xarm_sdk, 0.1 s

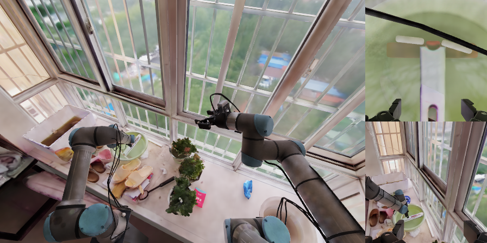R 427 -53 882, 57 64 -51, 75 -67 0, 88. L 719 586 117, 12 -20 -97, 51 85 -11, 88. Camera -112 27 1431, 67 2 -74, 6 -100 3
right.set_servo_cartesian([426.6, -53.0, 882.2, 180.0, -59.1, 48.2])
right.set_gripper_position(850)
left.set_servo_cartesian([719.4, 585.8, 116.8, -173.3, 11.8, 150.5])
left.set_gripper_position(850)

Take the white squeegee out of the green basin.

right.set_servo_cartesian([426.2, -52.3, 881.4, 179.9, -59.1, 48.4])
left.set_servo_cartesian([719.3, 585.6, 111.2, -173.3, 11.8, 150.5])
